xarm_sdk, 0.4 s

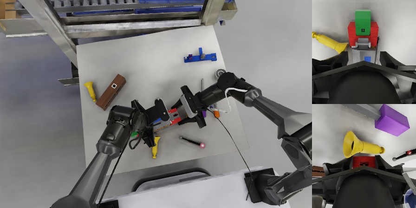R 305 -35 22, -15 70 -70, -98 -20 1, 50. L 284 79 51, 4 -26 -96, 98 20 -1, 63. Camera 161 84 750, 27 -6 -96, -19 -98 1
right.set_servo_cartesian([305.4, -34.5, 21.9, 179.2, 45.3, -79.0])
right.set_gripper_position(499)
left.set_servo_cartesian([283.8, 79.4, 51.5, -179.4, 15.4, 101.8])
left.set_gripper_position(629)

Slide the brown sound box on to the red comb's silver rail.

right.set_servo_cartesian([305.3, -34.4, 21.9, 179.3, 45.3, -78.9])
right.set_gripper_position(77)
left.set_servo_cartesian([293.2, 88.2, 84.0, -180.0, 16.1, 103.8])
left.set_gripper_position(635)
